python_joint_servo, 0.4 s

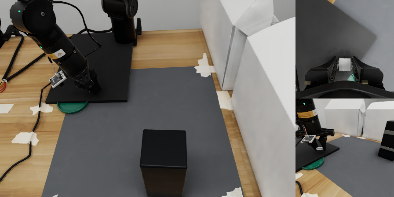R joints -24 100 -52 13 59 23, 239 -63 35, -10 26 -96, 82 56 7, 30. Camera 628 121 447, -63 -7 -77, -2 100 -7
arm.servo_j([-0.425, 1.742, -0.909, 0.233, 1.035, 0.398])
arm.gripper.move(0.030)

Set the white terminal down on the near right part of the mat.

arm.servo_j([-0.247, 1.455, -0.653, 0.170, 0.620, 0.294])
arm.gripper.move(0.028)
